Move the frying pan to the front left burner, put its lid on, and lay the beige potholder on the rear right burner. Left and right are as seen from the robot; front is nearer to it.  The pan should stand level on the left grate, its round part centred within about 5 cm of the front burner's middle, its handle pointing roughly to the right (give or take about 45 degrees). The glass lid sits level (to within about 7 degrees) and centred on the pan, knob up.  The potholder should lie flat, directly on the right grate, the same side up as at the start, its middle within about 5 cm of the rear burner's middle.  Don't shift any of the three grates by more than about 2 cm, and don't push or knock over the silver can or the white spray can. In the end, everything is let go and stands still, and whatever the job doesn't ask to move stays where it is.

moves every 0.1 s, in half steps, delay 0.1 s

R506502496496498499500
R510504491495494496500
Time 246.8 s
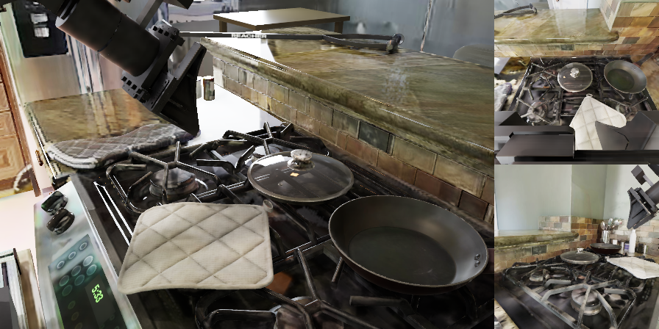C527 R476557392565565541553501415074

R523508483486486493494
R532516475480480491494
R541524468471470487500
R549530464465464485500
R552536461461460484492
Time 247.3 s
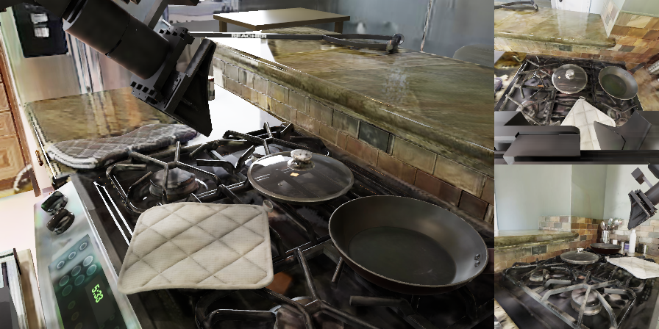C527 R483557386567563539559487421068

R552538461459456485493
R550542461459454485500
R551544463459454485500
R551542463459454485492
R549546464458454487494
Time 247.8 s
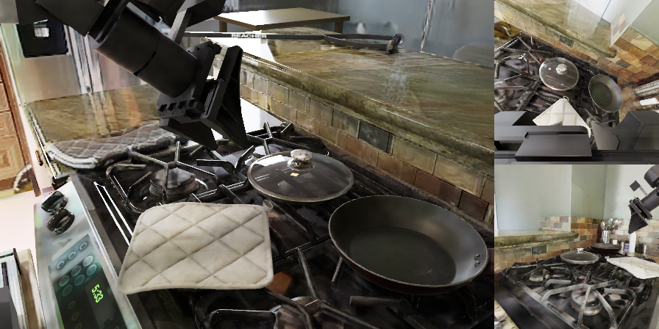C527 R495560377566564539571462441055

R549546462458454487500
R551544463459454485500
R552542461459454483492
R551542463459454483494
R551544463459456485500
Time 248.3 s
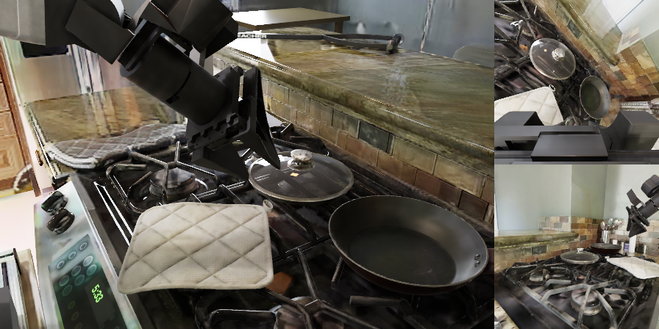C527 R505564369565566538576444467047

R551546465458456487500
R553546464459456485494
R555540464459456483500
R537528479472466488500
R533530486474466491500
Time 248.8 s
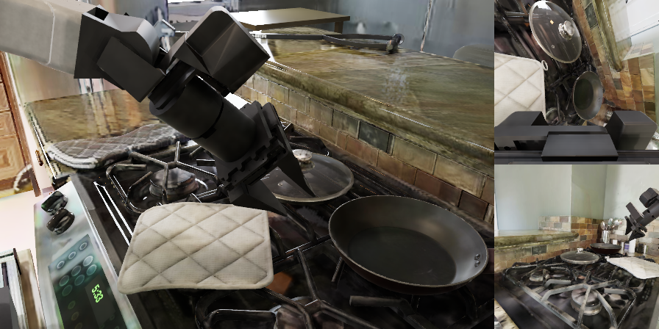C527 R515570360563568537573432500041

R536528489476468489500
R537532486476470489500
R524530492483478494500
R518528496486482497500
R518528498488484498500
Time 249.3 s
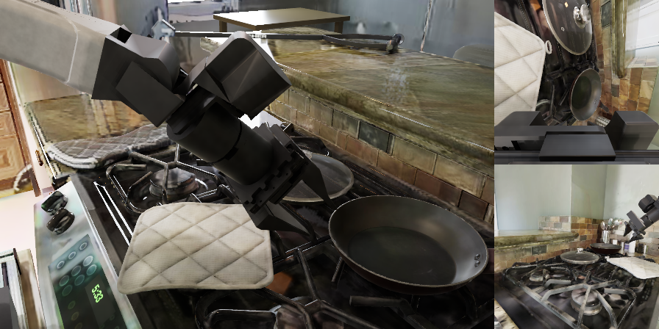C527 R521573357563569537567428520042

R518532496488484498500
R519532494490486499500
R517528495490486499500
R514530496492488499500
R514528496490488499500
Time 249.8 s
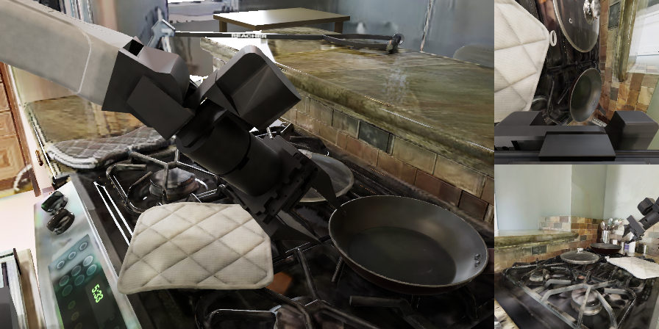C527 R524575356563569537562427530042

R511528498493490502500
R507528498495492502500
R504524499499494504500
R502520501
R502520501
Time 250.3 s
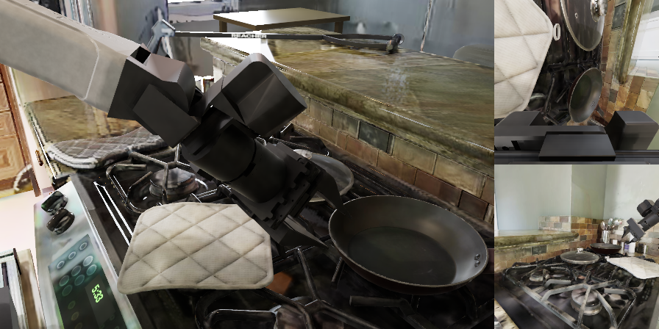C527 R525576355563569536559427535042

R502520501
R502518501
R500512500
R499504502
hold
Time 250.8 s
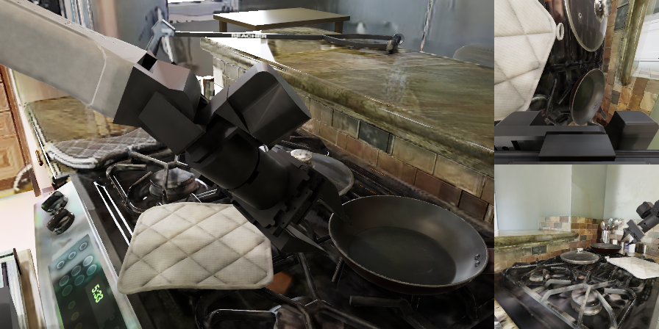C527 R525579355561570538560428536042

hold
R506510502500500500493
R509520503500502500493
R520538509500502500493
R522550514499502502494
R513552511498502506500
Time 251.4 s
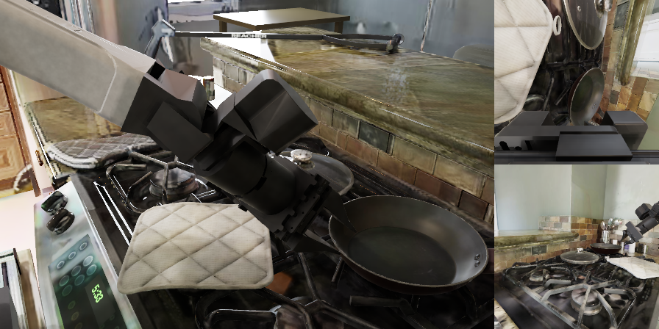C527 R529582356563568538558427536027

R508550513500502506496
R508540513499504504494
R506538513
R502540511498504506500
R501536509498504506500
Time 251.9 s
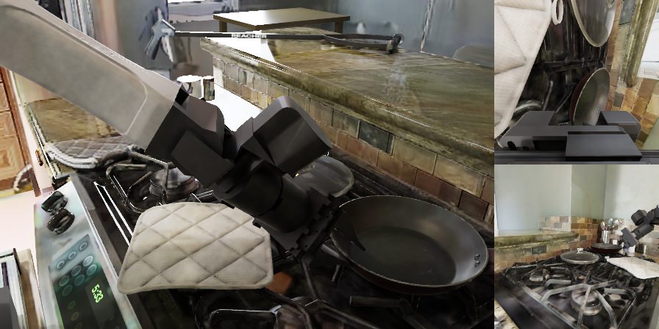C527 R533587357562568538558427536023

R497528508498504506500
R499526508499504504500
R501524509
R501528509
R499530508500504506500
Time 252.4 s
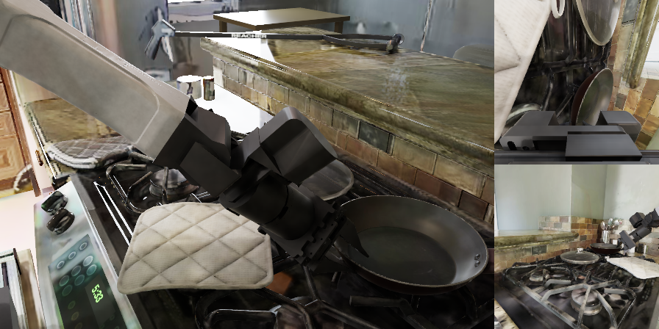C527 R534591358562568538558427536023

R495524507500504506500
R495516507
R495510507
R495508507
R495508507
R495508507
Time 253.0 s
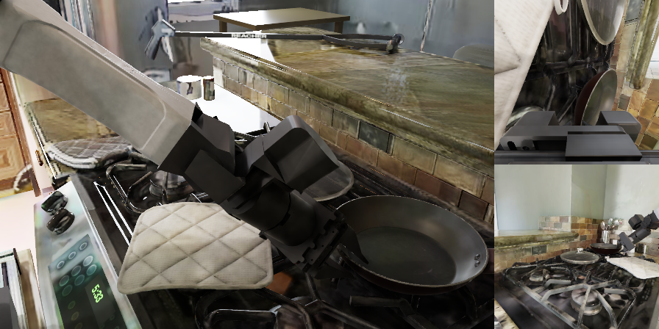C527 R534593358561569538560428535023

R496508505
R497508501
R496508499
R496506499
R496508501
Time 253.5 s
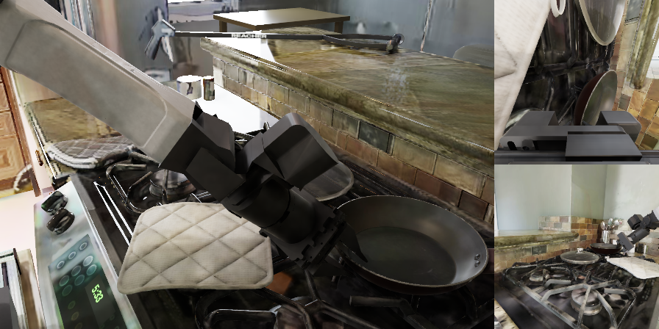C527 R534593359562570537560428535023

R496506501
R496506501
R496506501
R496506501
R496506501
R497504501
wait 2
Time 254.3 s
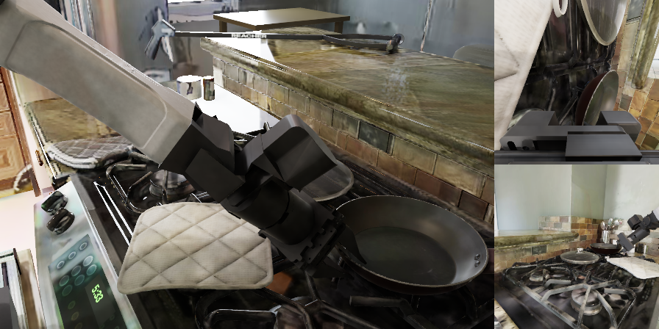C527 R534593359561570537561429535023

hold
R500502500500500500478
R500502500500500500478
R497504501499500502490
R497502501498498499491
R499500502498498499492
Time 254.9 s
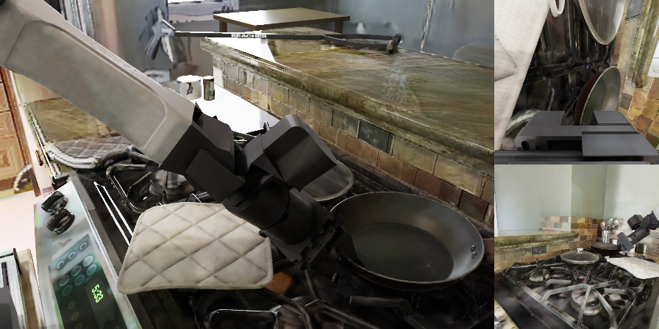C527 R534594359562570536561428533009

R499500502498498499492
hold
hold
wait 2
R500488500
R500476500
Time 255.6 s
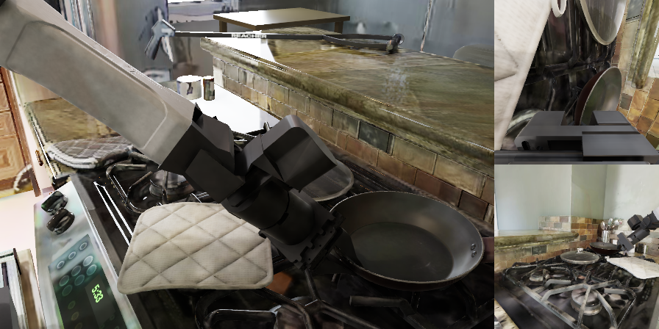C527 R534594359561570536561429534009

R496446501
R494414500
R487380500501500492493
R489348502503498484494
R505356504504498476494
